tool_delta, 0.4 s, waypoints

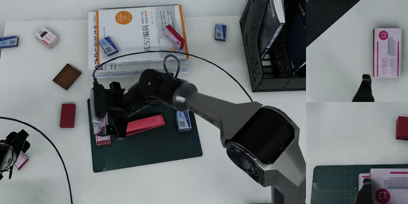R -127 767 266, -63 77 -9, -13 0 99, 68. L -350 771 171, -27 94 20, 61 0 79, 62. Camera 854, 0 93 38, 100 0 0

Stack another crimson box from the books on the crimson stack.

R499498501500500499494 L500500500500500500501
